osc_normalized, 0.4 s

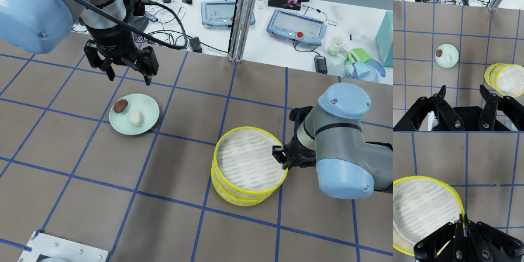R 458 -216 151, 0 -1 -100, 1 -100 1, 8. L 494 233 360, 6 1 -100, 7 -100 0, 88. Camera 154 -10 785, 49 11 -87, 23 -97 1

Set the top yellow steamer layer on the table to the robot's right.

[0.086, -0.393, -0.027, 0.000, 0.000, 0.000, 1.00, 0.000, 0.000, 0.000, 0.000, 0.000, 0.000, -1.00]
